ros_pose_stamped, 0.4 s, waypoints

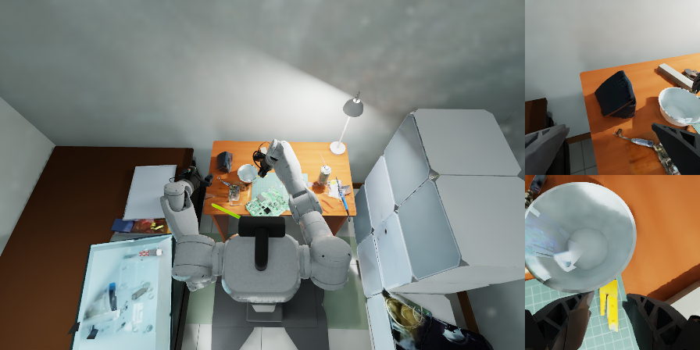R 557 29 45, 11 38 -92, 96 -27 1, 33. L 465 302 180, 79 -23 -58, -27 -96 1, 79. Camera -180 -24 1301, 50 3 -87, 3 -100 -2
right_pose: {position: {x: 0.5570, y: 0.0294, z: 0.0452}, orientation: {x: -0.782, y: -0.591, z: -0.161, w: 0.118}}
right_gripper: {position: 0.0334}
left_pose: {position: {x: 0.4652, y: 0.3021, z: 0.1803}, orientation: {x: 0.879, y: -0.119, z: 0.456, w: 0.067}}
left_gripper: {position: 0.0788}

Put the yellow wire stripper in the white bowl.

right_pose: {position: {x: 0.5560, y: 0.0268, z: 0.0100}, orientation: {x: -0.786, y: -0.584, z: -0.166, w: 0.119}}
right_gripper: {position: 0.0343}
